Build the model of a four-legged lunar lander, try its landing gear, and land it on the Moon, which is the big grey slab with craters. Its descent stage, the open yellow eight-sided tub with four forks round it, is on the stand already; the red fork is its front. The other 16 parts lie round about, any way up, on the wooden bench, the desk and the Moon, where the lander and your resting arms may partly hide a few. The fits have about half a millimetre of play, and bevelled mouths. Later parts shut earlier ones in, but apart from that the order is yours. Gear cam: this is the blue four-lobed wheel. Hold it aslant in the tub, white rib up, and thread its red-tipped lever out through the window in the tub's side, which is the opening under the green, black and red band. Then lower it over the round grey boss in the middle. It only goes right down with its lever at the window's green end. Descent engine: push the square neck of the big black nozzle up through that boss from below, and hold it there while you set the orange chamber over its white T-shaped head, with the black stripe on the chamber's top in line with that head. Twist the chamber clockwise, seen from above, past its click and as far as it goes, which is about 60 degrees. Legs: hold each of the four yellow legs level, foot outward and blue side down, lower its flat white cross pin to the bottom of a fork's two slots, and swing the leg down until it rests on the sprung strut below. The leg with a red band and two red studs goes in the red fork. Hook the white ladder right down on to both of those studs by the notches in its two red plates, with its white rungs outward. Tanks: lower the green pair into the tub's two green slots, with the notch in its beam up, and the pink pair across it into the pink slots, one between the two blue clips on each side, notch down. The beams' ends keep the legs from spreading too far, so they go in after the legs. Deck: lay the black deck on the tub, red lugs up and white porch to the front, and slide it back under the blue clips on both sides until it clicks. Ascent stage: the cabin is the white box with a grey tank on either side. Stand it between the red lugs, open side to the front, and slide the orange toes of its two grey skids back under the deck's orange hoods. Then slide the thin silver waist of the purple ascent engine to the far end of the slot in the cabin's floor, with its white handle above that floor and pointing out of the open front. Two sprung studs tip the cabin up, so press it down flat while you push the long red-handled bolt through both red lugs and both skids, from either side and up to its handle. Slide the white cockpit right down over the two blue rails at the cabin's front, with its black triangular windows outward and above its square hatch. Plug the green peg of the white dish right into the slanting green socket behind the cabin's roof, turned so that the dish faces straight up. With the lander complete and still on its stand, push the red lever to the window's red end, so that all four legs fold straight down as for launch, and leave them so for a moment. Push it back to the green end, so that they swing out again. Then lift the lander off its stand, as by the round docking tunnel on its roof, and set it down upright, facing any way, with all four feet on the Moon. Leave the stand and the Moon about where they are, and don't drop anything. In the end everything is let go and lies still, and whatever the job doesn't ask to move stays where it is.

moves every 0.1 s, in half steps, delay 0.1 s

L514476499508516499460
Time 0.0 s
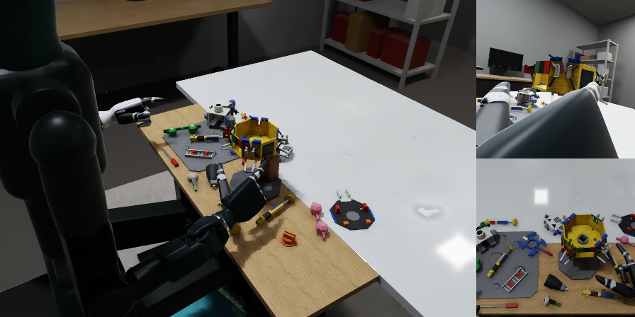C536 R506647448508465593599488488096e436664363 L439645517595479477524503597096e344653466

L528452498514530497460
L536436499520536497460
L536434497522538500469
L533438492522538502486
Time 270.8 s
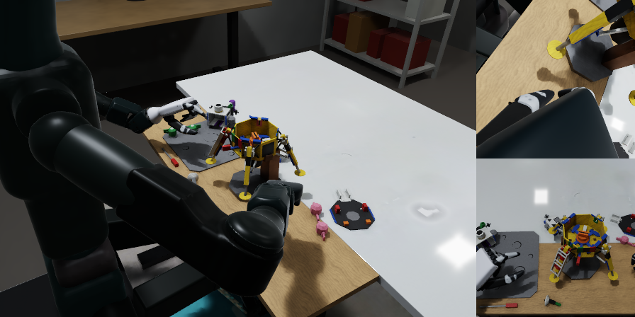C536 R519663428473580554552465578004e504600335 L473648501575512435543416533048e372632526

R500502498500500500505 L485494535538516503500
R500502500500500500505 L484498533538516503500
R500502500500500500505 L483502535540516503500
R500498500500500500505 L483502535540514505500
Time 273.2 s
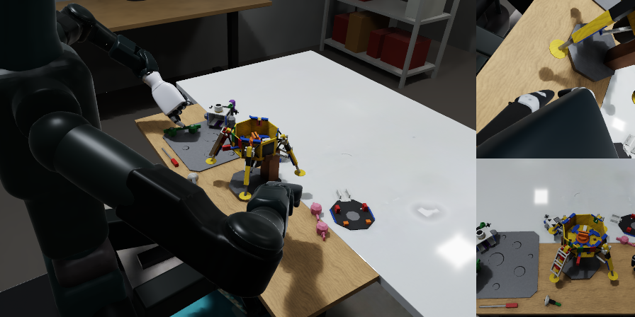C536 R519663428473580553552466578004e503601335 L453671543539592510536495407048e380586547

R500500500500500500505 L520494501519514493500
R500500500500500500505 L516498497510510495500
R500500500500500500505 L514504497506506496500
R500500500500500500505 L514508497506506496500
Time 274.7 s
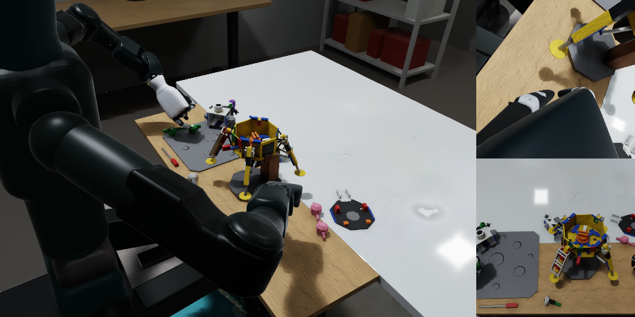C536 R519663428473580553552466578004e503601335 L459672544546587519525508404048e384586547

R500500500500500500505 L504516500
R500500500500500500505 L504516500
R500500500500500500505 L502512500
R500500500500500500505 L504510500
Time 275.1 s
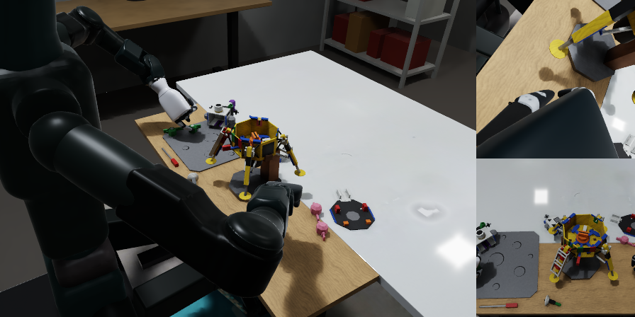C536 R519663428473580553552466578004e503601335 L460675545546586520526509404048e386588547

R500500500500500500505 L506512500
R500500500500500500505 L506514498
R500500500500500500505 L504512498
R500500500500500500505 L500506498
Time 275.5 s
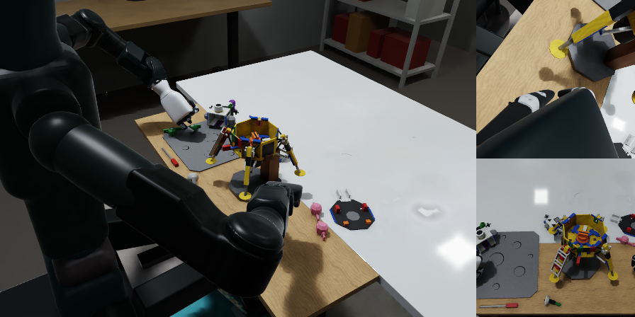C536 R519663428473580553552466578003e503601335 L461677546546586520526509404049e387590546

R500500500500500500505
R500500500500500500505
R500500500500500500505
R500500500500500500505
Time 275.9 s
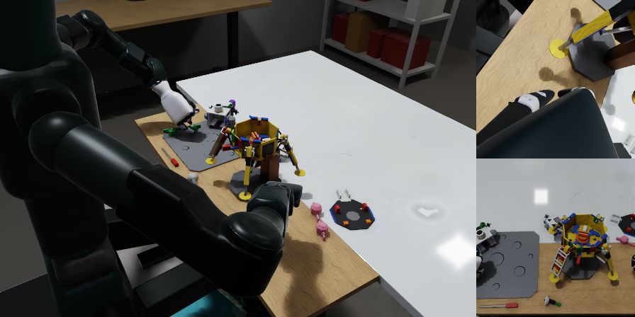C536 R519663428473580553552466578003e503601335 L462678546546586520526509404049e388591546

R500500500500500500505 L500500498500500500460
R500500500500500500505 L500500498500498500460
R500500500500500500505 L500500500500498500473
R500500500500500500505 L500500500500500500479
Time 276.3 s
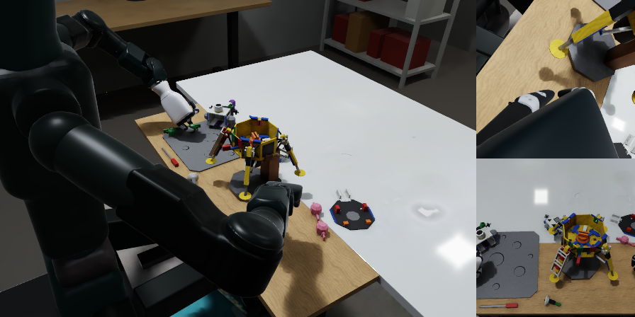C536 R519663428473580553552466578003e503601335 L461678545546587520526508404027e388591546

R500500500500500500505 L500500500500500500479
R500500500500500500505 L500500502500498500479
R500500500500500500505 L500500500
R500500500500500500505
R500500500500500500505
R500500500500500500505
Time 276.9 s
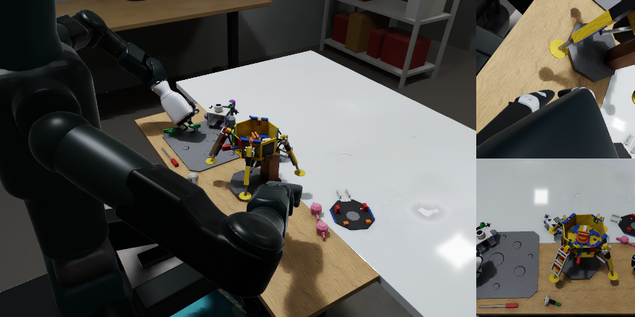C536 R519663428473580553552466578003e503601335 L461678545546586520526509404027e388590546

R500500500500500500505 L500474500
R500500500500500500505 L500448502
R500500500500500500505 L522420496498502496490
R500500500500500500505 L543400491498502494490
R500500500500500500505 L562390474497504492490
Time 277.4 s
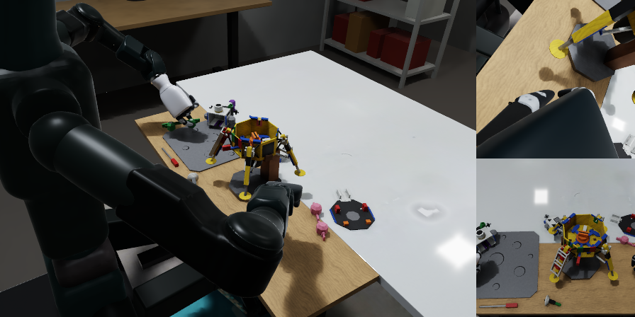C536 R519663428473580553552466578003e503601335 L462669544545587519526508404027e387585547

R500500500500500500505 L569388465497508490490
R500500500500500500505 L565390457495510490490
R500500500500500500505 L562390450495510492490
R500500500500500500505 L556392444496512494490e535434493
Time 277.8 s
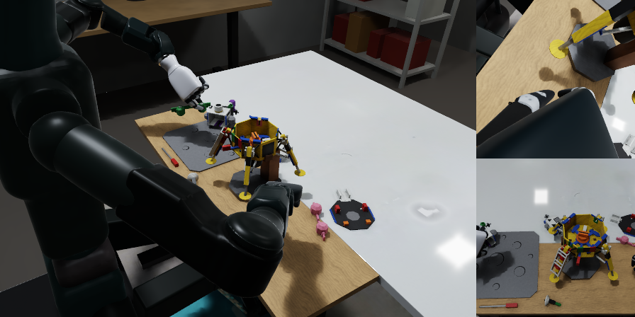C536 R519663428473580553552466578003e503601335 L473650537549586515523503403027e390576547

R500500500500500500505 L555392438496514494490e539428489
R500500500500500500505 L537428461500510496490
R500500500500500500505 L519464483500506496490
R500500500500500500505 L502492496
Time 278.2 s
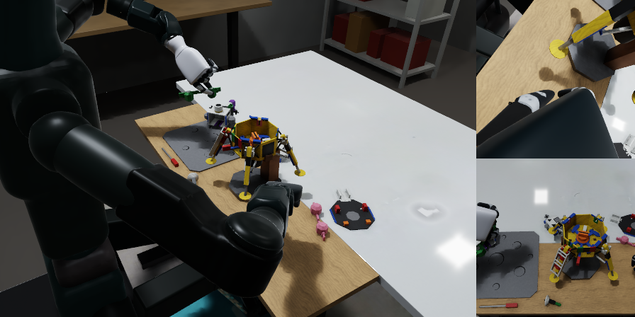C536 R519663428473580553552466578003e503601335 L482634529553584510518501402027e395567545

R500500500500500500505
R500500500500500500505
R500500500500500500505
R500500500500500500505
R500500500500500500505
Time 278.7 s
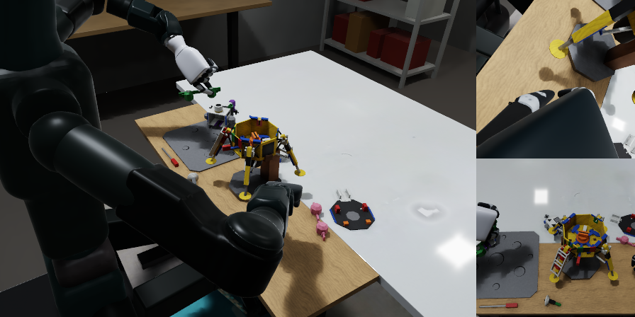C536 R519663428473580553552466578003e503601335 L481634528553584509517500401027e396566545

R500500500500500500505
R500500500500500500505
R500500500500500500505 L524476470498506500490
R500500500500500500505 L547450439496512500490
R500500500500500500505 L555442428498516498490
R500500500500500500505 L551448436500514498490e560456474
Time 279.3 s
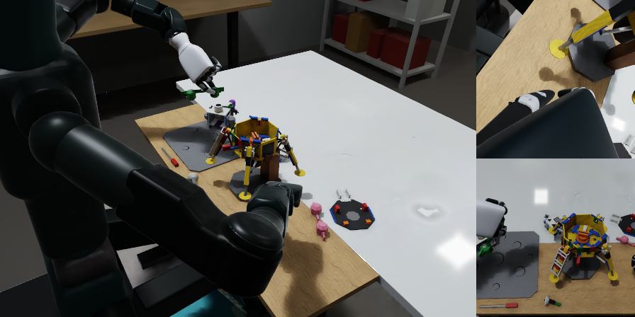C536 R519663428473580553552466578003e503601335 L486630521552585505512498401027e400564544

R500500500500500500505 L544458441500512500490e558452470
R500500500500500500505 L528472468504508500490
R500500500500500500505 L531476464504510500490
R500500500500500500505 L536478450502510502490
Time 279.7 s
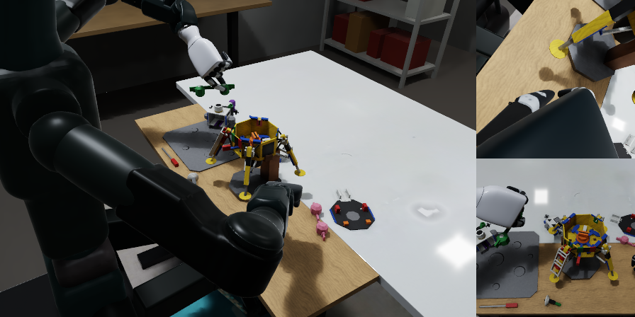C536 R519663428473580553552466578003e503601335 L493623511552586501505498400027e410557539

R500500500500500500505 L543476439500512502490e559464462
R500500500500500500505 L529480458500510498490e543462467
R500500500500500500505 L531486464506510498490
R500500500500500500505 L535490454506510502490
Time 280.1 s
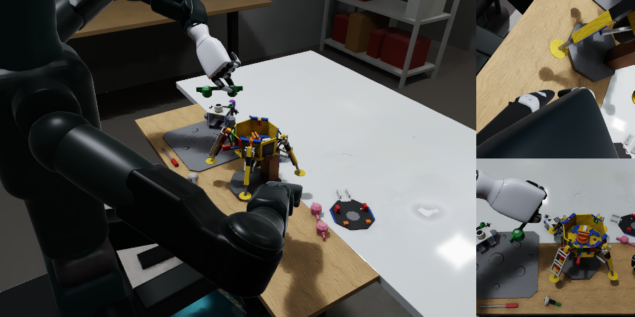C536 R519663428473580553552466578003e503601335 L499620502550586497499497400027e419553534

R500500500500500500505 L545492437504512502490
R500500500500500500505 L529492454502510500490e545476459
R500500500500500500505 L529500456504508500490e546476453
R500500500500500500505 L537508455508510503490
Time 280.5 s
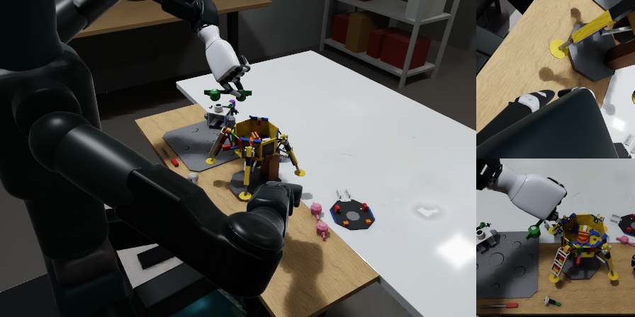C536 R519663428473580553552466578003e503601335 L505619493549587495493498400027e428550527

R500500500500500500505 L547508439506512500490
R500500500500500500505 L529506456504508500490
R500500500500500500505 L527512458504508500490e542492451
R500500500500500500505 L536518452504510500490e551496440
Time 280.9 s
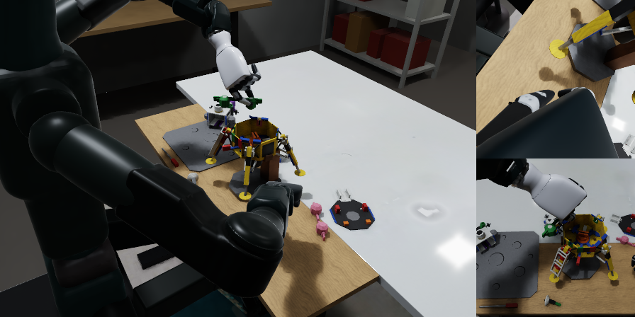C536 R519663428473580553552466578003e503601335 L512621484548588495487501401027e437550518

R500500500500500500505 L540522445508514499490
R500500500500500500505 L527516458506510498490
R500500500500500500505 L520516467504508498490
R500500500500500500505 L520518471504506498490
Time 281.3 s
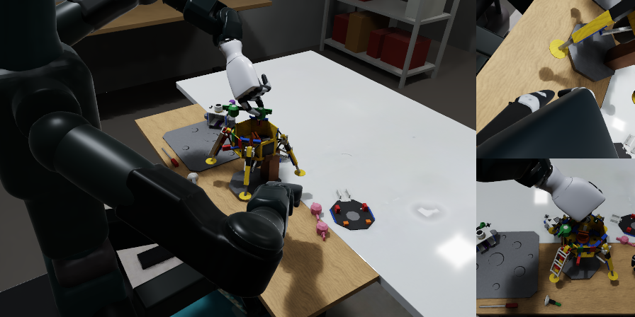C536 R519663428473580553552466578003e503601335 L518624475548588494480504402027e445550509

R500500500500500500505 L520520473504506498490e527506460
R500500500500500500505 L516518473504506498490e525504462
R500500500500500500505 L511514481506506500490
R500500500500500500505 L511506485
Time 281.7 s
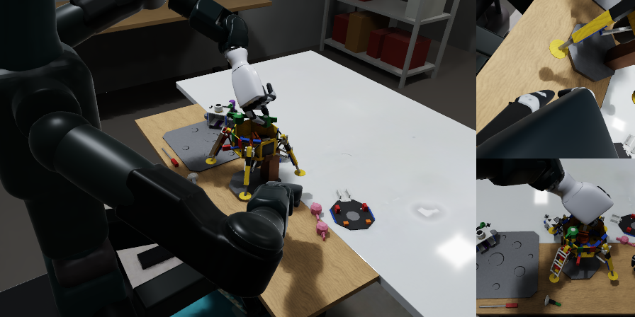C536 R519663428473580553552466578003e503601335 L521627470548588494477506403027e449552503

R500500500500500500505 L509510493
R500500500500500500505 L504514496
R500500500500500500505 L502516498
R500500500500500500505 L502518498500502498490
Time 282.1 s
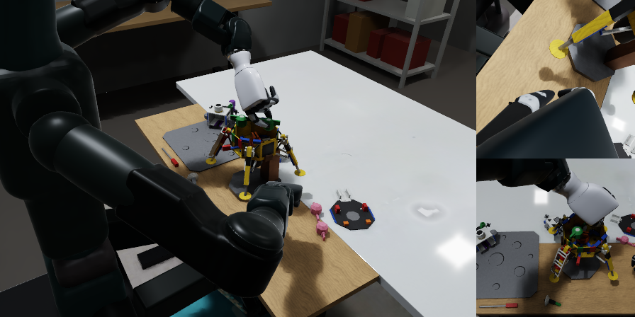C536 R519663428473580553552466578003e503601335 L522628468548588494476507403027e450553501

R500500500500500500505 L502516498e507504488
R500500500500500500505 L502512502e505498488
R500500500500500500505 L500508504
R500500500500500500505
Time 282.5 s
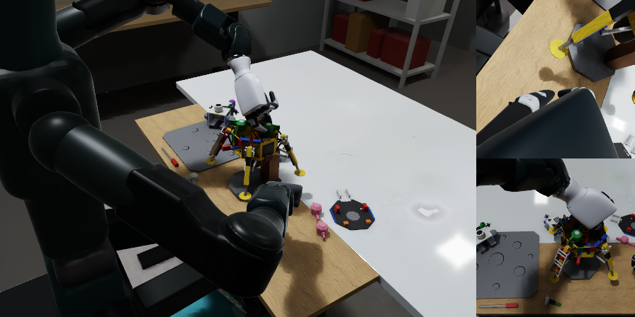C536 R519663428473580553552466578003e503601335 L522632468548587494475507403027e451554500

R500500500500500500505
R500500500500500500505
R500500500500500500505
R500500500500500500505 L502504502
R500500500500500500505 L502510502
R500500500500500500505 L500516502
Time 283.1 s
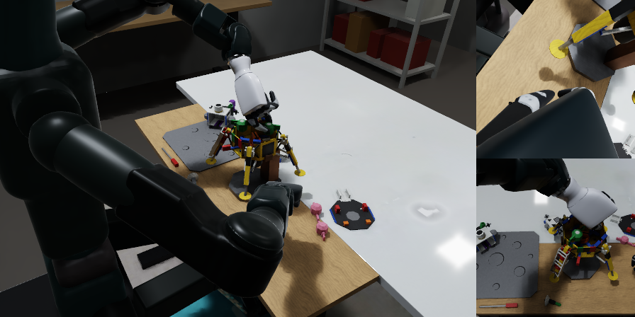C536 R519663428473580553552466578003e503601335 L523631468549587494475507403027e451554500

R500500500500500500505 L498516502
R500500500500500500505 L498514500
R500500500500500500505 L500512498
R500500500500500500505 L500510502
